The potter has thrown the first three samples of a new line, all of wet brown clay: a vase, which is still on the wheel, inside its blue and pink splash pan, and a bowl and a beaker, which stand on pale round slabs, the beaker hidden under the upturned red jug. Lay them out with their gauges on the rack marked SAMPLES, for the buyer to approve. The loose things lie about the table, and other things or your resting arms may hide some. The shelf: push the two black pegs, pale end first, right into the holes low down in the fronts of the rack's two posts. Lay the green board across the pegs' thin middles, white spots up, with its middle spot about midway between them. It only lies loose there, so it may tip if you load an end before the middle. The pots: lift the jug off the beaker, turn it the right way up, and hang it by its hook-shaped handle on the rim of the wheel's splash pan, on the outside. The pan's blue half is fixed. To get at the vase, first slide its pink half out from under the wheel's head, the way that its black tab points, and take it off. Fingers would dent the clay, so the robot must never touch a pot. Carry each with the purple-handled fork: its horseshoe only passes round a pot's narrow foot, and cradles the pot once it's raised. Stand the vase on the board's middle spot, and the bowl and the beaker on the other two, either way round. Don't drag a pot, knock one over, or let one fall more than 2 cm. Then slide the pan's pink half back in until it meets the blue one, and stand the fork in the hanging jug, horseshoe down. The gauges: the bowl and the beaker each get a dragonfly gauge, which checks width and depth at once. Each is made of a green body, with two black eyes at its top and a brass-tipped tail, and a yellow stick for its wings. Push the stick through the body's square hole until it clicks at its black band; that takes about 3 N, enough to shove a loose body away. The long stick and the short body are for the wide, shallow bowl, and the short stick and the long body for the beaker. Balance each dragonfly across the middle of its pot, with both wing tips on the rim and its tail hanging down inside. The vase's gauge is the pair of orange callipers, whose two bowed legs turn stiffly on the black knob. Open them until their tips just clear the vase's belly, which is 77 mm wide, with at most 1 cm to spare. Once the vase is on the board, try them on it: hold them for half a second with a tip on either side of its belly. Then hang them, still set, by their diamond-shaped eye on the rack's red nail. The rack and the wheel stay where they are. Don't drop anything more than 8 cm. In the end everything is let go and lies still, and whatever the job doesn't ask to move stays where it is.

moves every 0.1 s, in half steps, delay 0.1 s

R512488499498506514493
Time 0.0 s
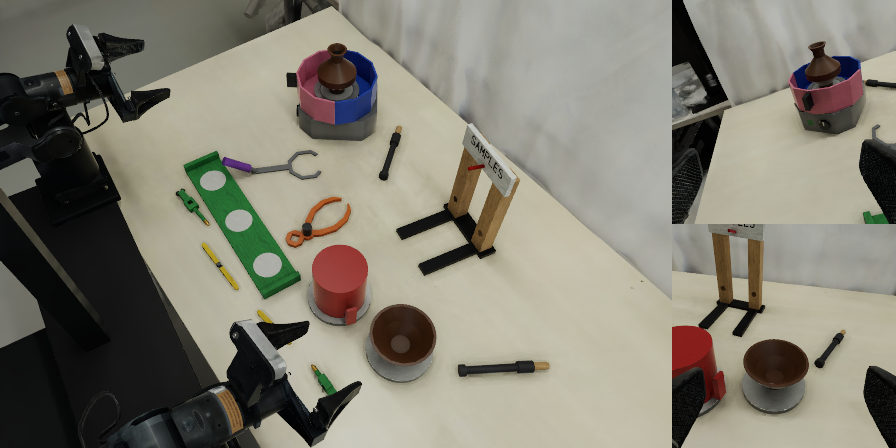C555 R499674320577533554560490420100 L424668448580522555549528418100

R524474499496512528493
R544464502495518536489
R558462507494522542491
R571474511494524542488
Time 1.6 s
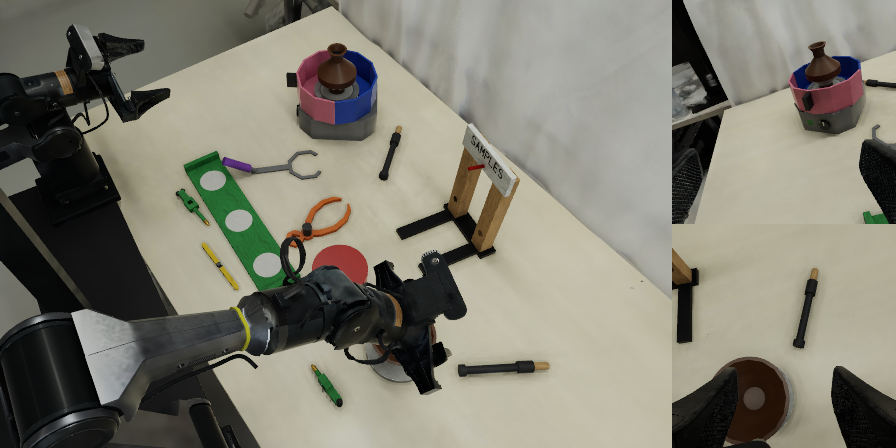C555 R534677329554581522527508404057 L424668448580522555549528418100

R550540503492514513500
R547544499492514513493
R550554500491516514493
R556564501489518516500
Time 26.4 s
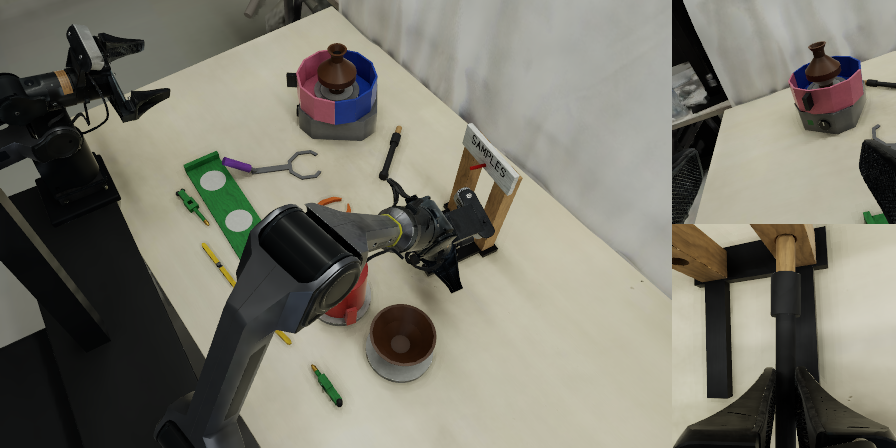C555 R545709381524589539539528412012 L424668448580522555549528418100

hold
hold
R497502500500496503490
R499502498498494504490
R503502498498492504490
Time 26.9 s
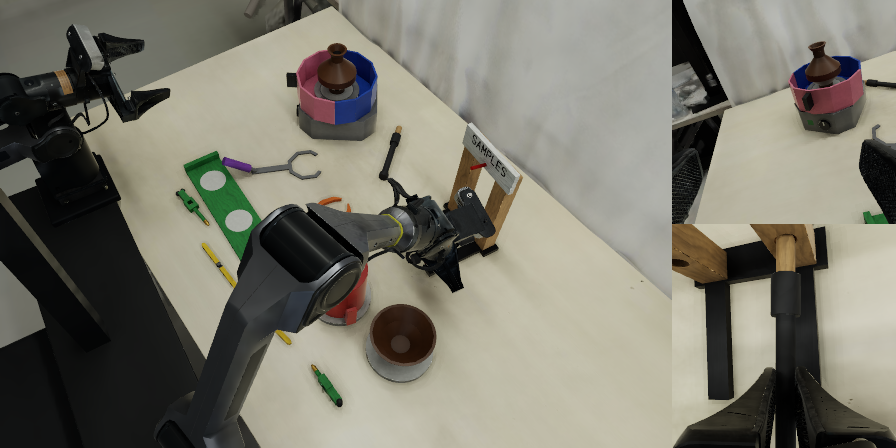C555 R545709381524589539540528413012 L424668448580522555549528418100

R505502496498490504490
R507500500500492503490
R508500501500494503490
R507500502
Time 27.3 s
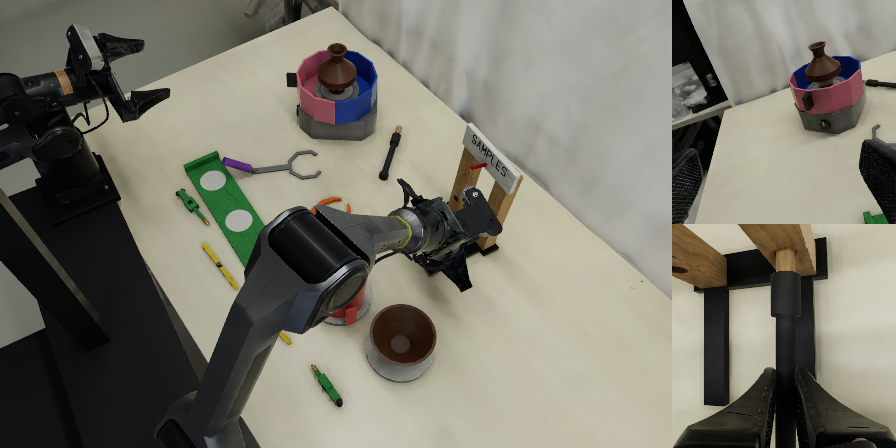C555 R548709381523589540543528414012 L424668448580522555549528418100

R505500504
R505500504
R504500502
R504500502
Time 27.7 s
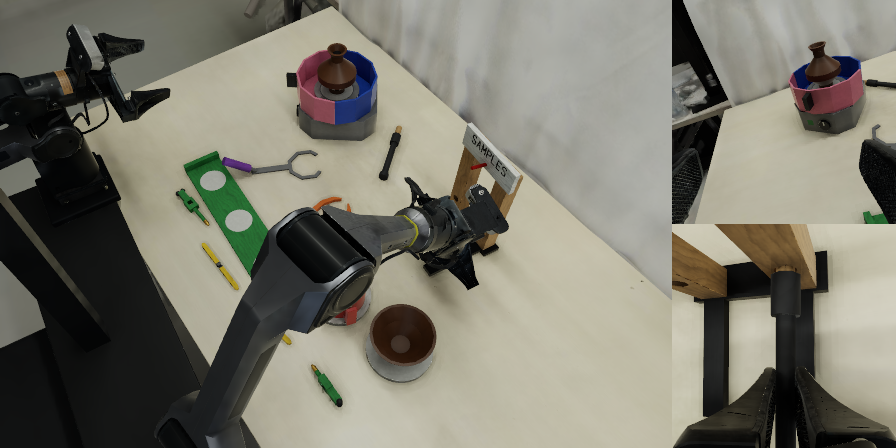C555 R550709382522589541544528415012 L424668448580522555549528418100

R504500502
hold
hold
R496500498
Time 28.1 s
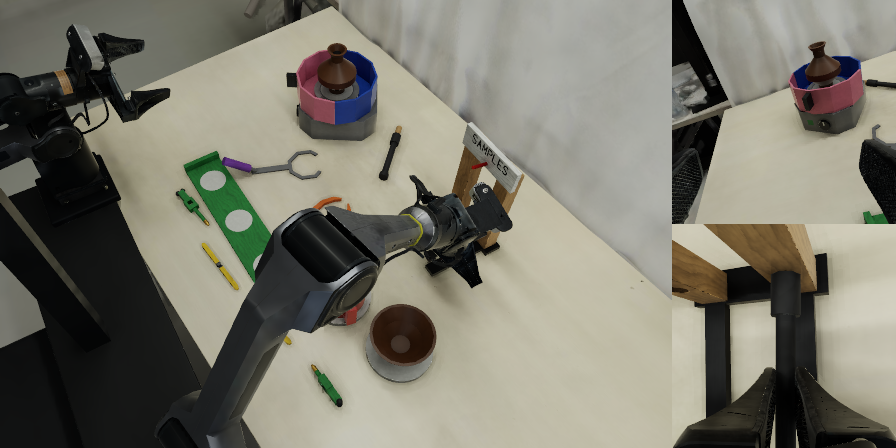C555 R551709383521589541544528415012 L424668448580522555549528418100

R496500498
R496500498
R496500498
R496500498
R496500498
R496500498
R496500498
R496502498
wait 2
R499502498
R502502499500496500490
R506502501500494500490
R507502502500494500490
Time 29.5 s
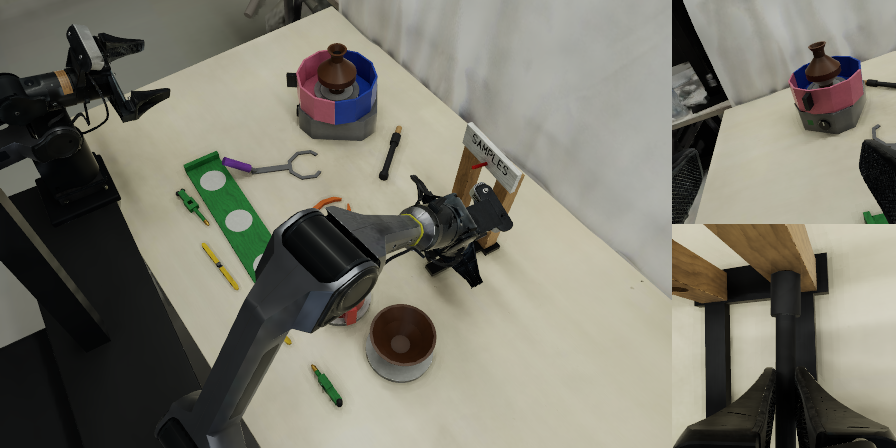C555 R551709383521589540545528415012 L424668448580522555549528418100

R505504504
R505504504
R502504503
R502504503
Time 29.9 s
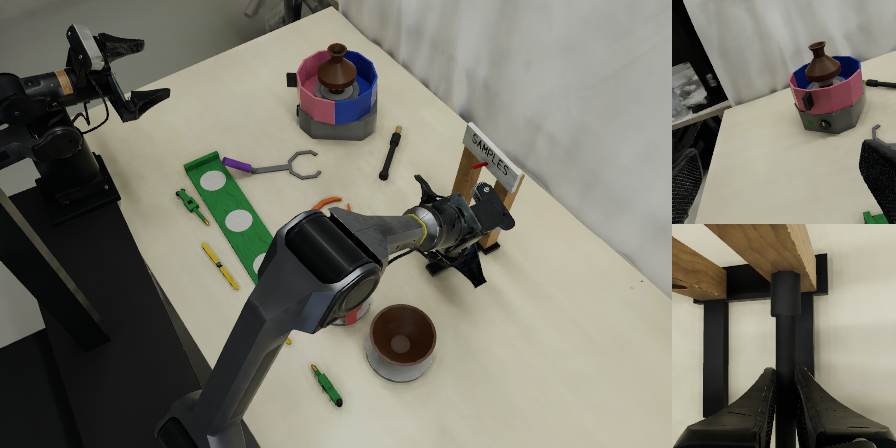C555 R551709383520589540547528416012 L424668448580522555549528418100

R502504503
R502504503
R502504503
R502504503
R502504503
R502504503
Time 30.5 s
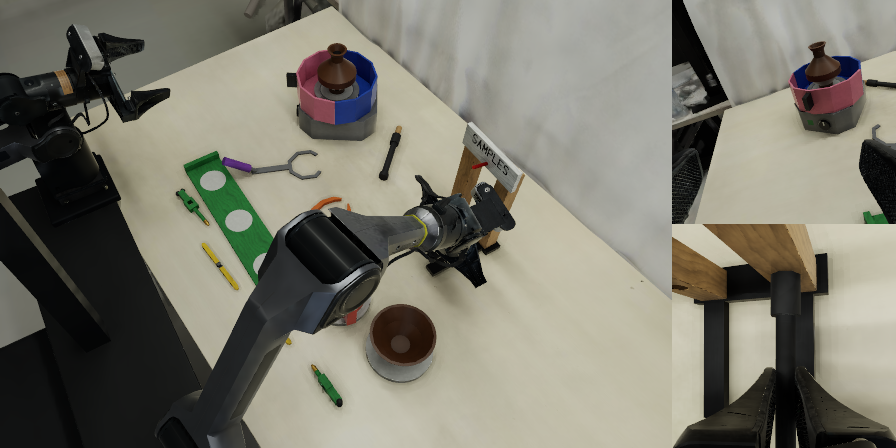C555 R552709383519589541547528416012 L424668448580522555549528418100

R502504503
hold
hold
hold
R501502502500500500521
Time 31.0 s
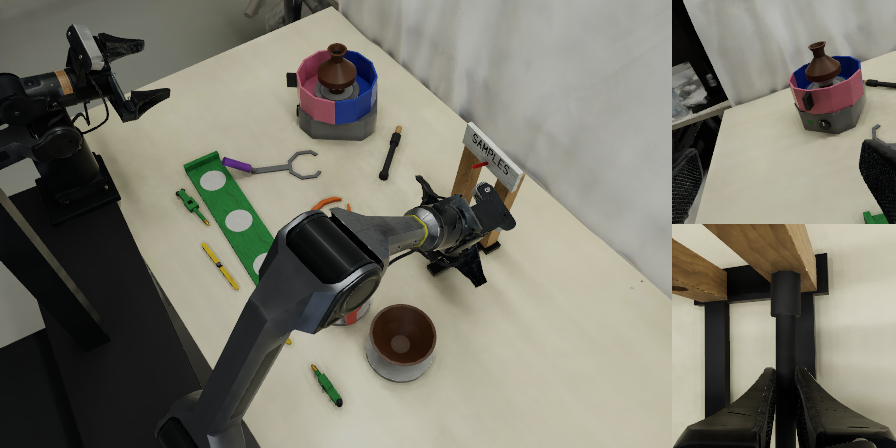C555 R552709383520589541547528416012 L424668448580522555549528418100

R500502500500500500521
R500500500500500500515
R502486503
R502482503
